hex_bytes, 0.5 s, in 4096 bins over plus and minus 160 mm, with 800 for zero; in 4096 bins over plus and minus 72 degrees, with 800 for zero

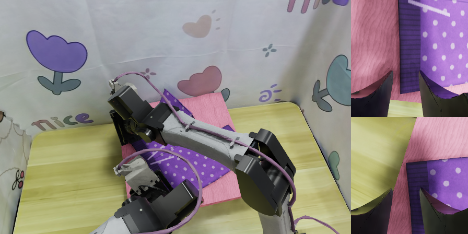R -144 704 402, -47 74 49, 84 19 52, 38. L -33 715 224, -11 70 70, 82 -34 47, 36. Camera 834, 0 84 55, 100 0 0

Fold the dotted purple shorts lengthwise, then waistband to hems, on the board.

7D082083D80480A8018BA7DA7E58387FF80480098F
